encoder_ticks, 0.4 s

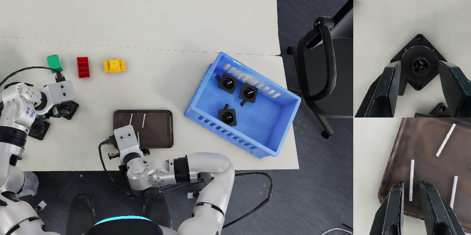R joints -65 -38 85 -26 102 4 -75, 248 -7 14, 59 18 -79, 29 -96 0, 16. L joints -71 48 -55 40 -14 21 -66, 352 156 31, 11 -40 -91, -96 -28 1, 39. Camera 141 3 860, 20 -19 -96, -6 -98 18
1312,1617,3020,1749,3210,2092,1196,16,1245,2598,1426,2506,1894,2289,1296,39

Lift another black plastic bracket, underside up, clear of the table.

1313,1616,3024,1753,3211,2096,1199,12,1247,2602,1426,2500,1892,2293,1296,35
